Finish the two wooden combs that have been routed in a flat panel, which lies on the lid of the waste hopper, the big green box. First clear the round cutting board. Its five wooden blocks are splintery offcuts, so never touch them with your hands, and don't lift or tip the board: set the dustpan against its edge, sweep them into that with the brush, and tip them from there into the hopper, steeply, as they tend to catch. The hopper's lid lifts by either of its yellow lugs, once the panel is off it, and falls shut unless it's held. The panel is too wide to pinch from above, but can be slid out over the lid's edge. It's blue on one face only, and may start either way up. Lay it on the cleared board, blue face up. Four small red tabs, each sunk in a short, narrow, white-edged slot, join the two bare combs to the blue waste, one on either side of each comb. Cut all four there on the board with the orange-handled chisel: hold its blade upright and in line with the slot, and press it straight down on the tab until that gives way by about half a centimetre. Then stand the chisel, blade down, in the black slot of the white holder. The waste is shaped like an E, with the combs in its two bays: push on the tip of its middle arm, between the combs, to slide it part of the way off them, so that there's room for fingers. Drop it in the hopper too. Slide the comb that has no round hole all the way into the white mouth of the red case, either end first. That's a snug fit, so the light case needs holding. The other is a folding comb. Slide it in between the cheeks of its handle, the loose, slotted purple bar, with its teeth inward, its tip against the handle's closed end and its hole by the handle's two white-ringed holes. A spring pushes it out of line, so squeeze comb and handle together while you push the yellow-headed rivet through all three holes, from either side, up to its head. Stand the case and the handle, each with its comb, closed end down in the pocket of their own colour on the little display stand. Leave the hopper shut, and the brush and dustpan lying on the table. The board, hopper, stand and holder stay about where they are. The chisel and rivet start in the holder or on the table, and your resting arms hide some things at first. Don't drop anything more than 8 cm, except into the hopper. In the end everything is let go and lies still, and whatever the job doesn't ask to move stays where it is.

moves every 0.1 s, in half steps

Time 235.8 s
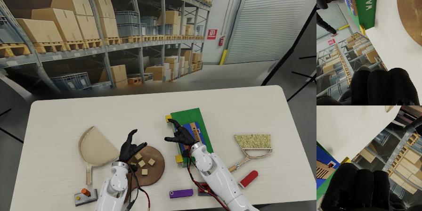C561 R509799375401499514486478403095e590774267 L476801364587502550453536581091e434778233

Le473488508
Le449476517
Le440468524
L504502498e442466528
L504502498e446462531
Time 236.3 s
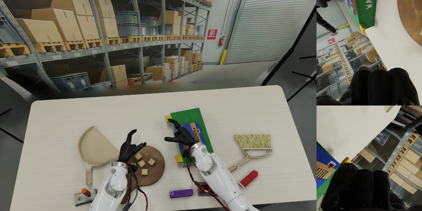C561 R509799375401499514486478403095e590774267 L475801364586501551453536580091e422773237

L506500500e450460535
Le443452540
L490504499e441444544
L488508497e443438548
L486510497e446434553
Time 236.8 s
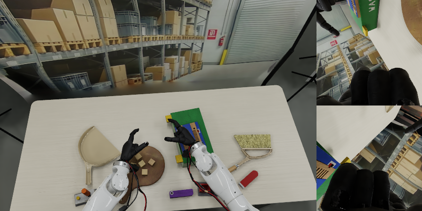C561 R509799375401499514486478403095e590774267 L478800364588500548455535582091e412763247

L482510499e452432555
L478512499e456430557
L476510498498494502500e462424562
L476510498498494502500e465418568
L478508499e471412574
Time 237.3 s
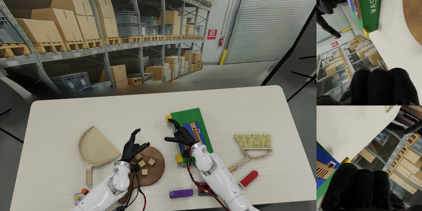C561 R509799375401499514486478403095e590774267 L480799364588500547456535583091e407754256

L470510500498494502500e475404581
L462512499496492504500e480396587
L452516501496490504500e486386591
L444516502496488506500e494380598
L436518504496488506500e501374602
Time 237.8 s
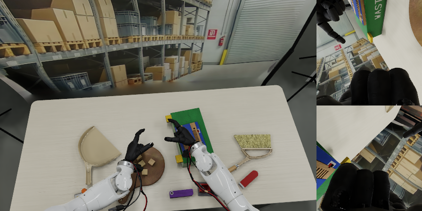C561 R509799375401499514486478403095e590774267 L486799363590498544460536584091e406746266

L427518505495486508500e500386586
L417520509495484510500e499398570
L409520510495482510500e496412554
L407518512495480510500e493426540
L407518514497480510500
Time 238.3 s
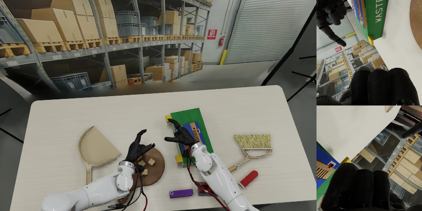C561 R509799375401499514486478403095e590774267 L487799362590498543461536585091e408738275

L411516512497482510500
L417514511495482508500e488464505
L419512511496482506500e490466505
L421512511498482506500
L419514511498480506500
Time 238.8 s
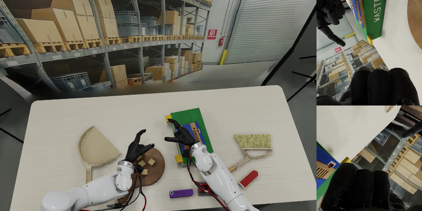C561 R509799375401499514486478403095e590774267 L484799363590499544459536584091e408735276

L419514513498480506500
L446518502496488504500
L466516496496494504500
L478510499
L488506499
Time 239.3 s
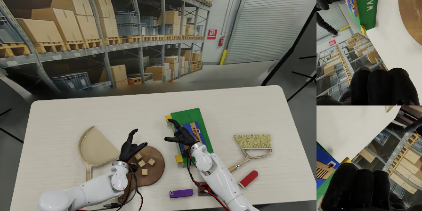C561 R509799375401499514486478403095e590774267 L477800364587502549454536581091e406732276

L494504498
L496502500
hold
hold
hold
R528500494505494486460 L475506490492492505460
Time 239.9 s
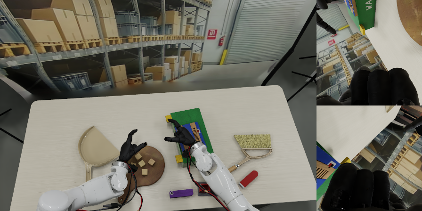C561 R510799375401500513487479403082e592773267 L475801364586503550452537580079e406732275

R555500488508490472460 L447512478485484511460
R571500487510488467460 L447510476485484511480
R569500485510488469475 L461508479487486509500
R569504485510488469492 L465506482487488509500
R569504485510486467500 L463508482487488509500
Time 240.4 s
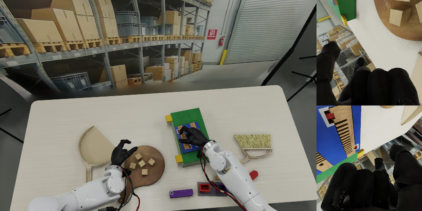C561 R526800371404527504493490401027e606767266 L462804359578518560438541567047e400728270

R567508484510486467500 L461506483489488507500
R567508486512488469500 L463508482487488507500
R565514486510488469500 L461508481487488509500
R565518484508488468500 L463506484489490509500
R565518484508488468500 L461506483487488509500
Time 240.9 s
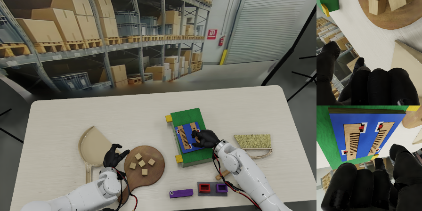C561 R543803367415553498503500400027e617759264 L452807354568532566428542555047e397724265

R567518486510488469500 L461508483487488509500
R565518486510488469500 L463506484489488509500
R565518486510488469500 L461508483487488509500
R565518484508488470500 L461508483487488509500
R565518484508488470500 L461506483489488509500
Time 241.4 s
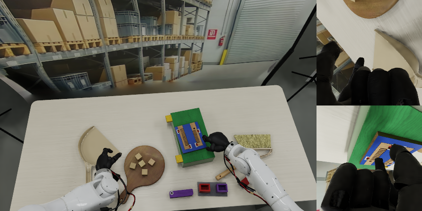C561 R560808364434575495515506401027e625751262 L441809350557545569418541541047e395722262

R565520484510488469500 L463506484489488509500
R563522482510488469500 L461508483487488509500
R563522480508488470500 L461506485487488507500
R563520482508488470500 L461504485489488507500
R565520482508488468500 L461506485489488509500
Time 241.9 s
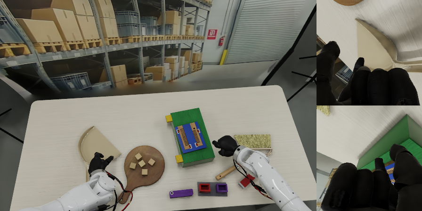C561 R576812360458591497528510404027e631743259 L430812345545557569411538527047e394721260

R563522482508488468500 L461508485487488509500
R563524482508488470500 L461508485487488509500
R563524480508488470500 L459508487487486509500
R563526480506488470500 L459510487487486509500
R561528482506488470500 L459508487487486509500
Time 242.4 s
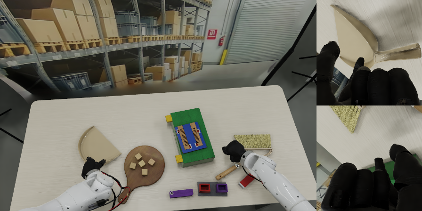C561 R592818357485599502541508409027e634738256 L420815340532568566406533511047e394720260

R561532484508490472500 L461510487485484509500
R561536482508490472500 L461512487486484507500
R537524486503494484500 L478506497494490504500
R531520488503496486500 L478506497494492504500
R537520492505494482500 L479510491490490505500
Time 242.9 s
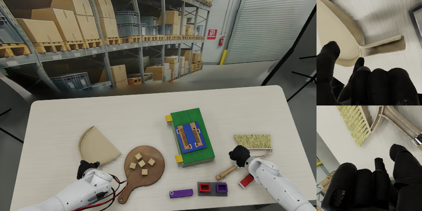C561 R603824354504600507549505413027e635736254 L412817337521576561404529496047e394720261

R537526486503494484500 L475508490490490505500
R521516491503496492500 L488504497496494504500
R518512493501498492500 L488504499496494502500
R520512495503498490500 L490506497494496502500
R520512493503498490500 L488506497496496502500
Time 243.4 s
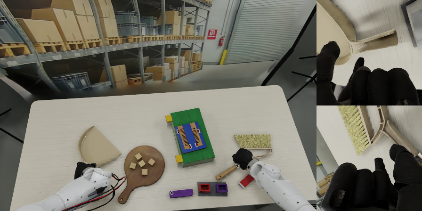C561 R609828353513599510552502415027e635735254 L408819336516580558404526489047e395721263

R516512493501496492500 L492504497496496502500
R514510495500498494500 L490504495496496502500
R514510495500498494500 L492504497498496502500
R514510495502498494500 L492504497496496504500
R512510495502498494500 L494504498
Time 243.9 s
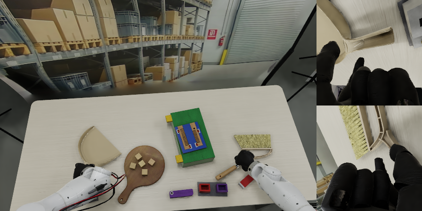C561 R613830352518598512554501416027e635735253 L406820335512582556404524485047e396721264

R506506494 L496502500
R502502498 Le503494508
Le503494508
hold
hold
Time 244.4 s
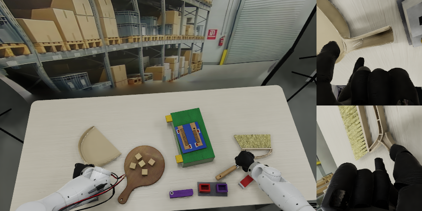C561 R613830352519597513554500416027e635736253 L406820334512582555404524485047e396720264

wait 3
R498516498 L496502494
R496530498500502500500 L493500486
R492532497 L495516488
R494526498 L500530494
R498514500 L500522496
